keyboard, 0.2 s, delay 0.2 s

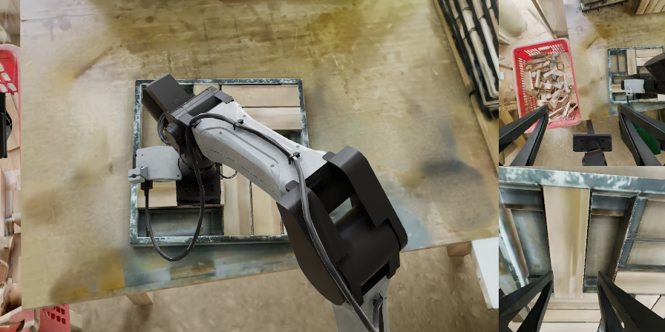R -23 814 305, -5 100 1, -8 -1 100, 62. L -281 531 263, -3 88 47, 100 1 3, 98. Camera 852, 8 92 39, 100 -8 0

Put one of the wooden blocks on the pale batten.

R> d1 f1 x43
